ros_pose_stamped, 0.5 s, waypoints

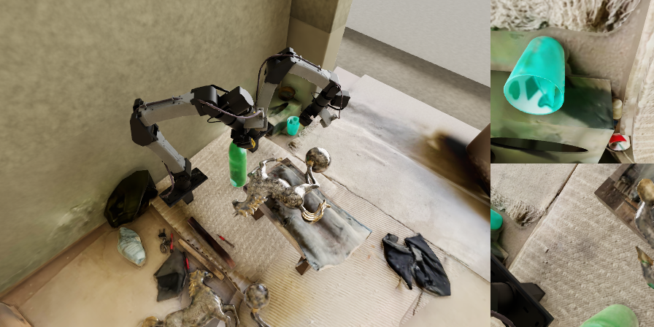R 174 30 434, 26 58 -78, 61 -72 -33, 83. L 169 434 232, -32 4 -95, 8 -99 -7, 94. Camera 656 -494 1197, -42 42 -80, 71 71 0
right_pose: {position: {x: 0.1743, y: 0.0304, z: 0.4343}, orientation: {x: -0.901, y: -0.275, z: -0.220, w: 0.253}}
right_gripper: {position: 0.0831}
left_pose: {position: {x: 0.1686, y: 0.4339, z: 0.2317}, orientation: {x: -0.985, y: -0.047, z: 0.163, w: 0.026}}
left_gripper: {position: 0.0940}

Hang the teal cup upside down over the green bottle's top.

right_pose: {position: {x: 0.2871, y: 0.0396, z: 0.4746}, orientation: {x: -0.861, y: 0.056, z: -0.214, w: 0.458}}
right_gripper: {position: 0.0927}
left_pose: {position: {x: 0.1134, y: 0.4770, z: 0.1452}, orientation: {x: -0.966, y: -0.001, z: 0.260, w: -0.003}}
